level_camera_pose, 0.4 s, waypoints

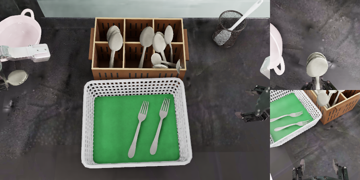R 290 711 283, -56 76 32, 49 0 87, 66. L -400 784 381, -17 98 13, 38 18 -91, 8. Camera 873, -1 91 41, 100 1 0
R572678321444576532549500587066 L400696345483598513538518409008

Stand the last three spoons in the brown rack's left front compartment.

R572678321444576532549500587067 L420681352490593535565533431000
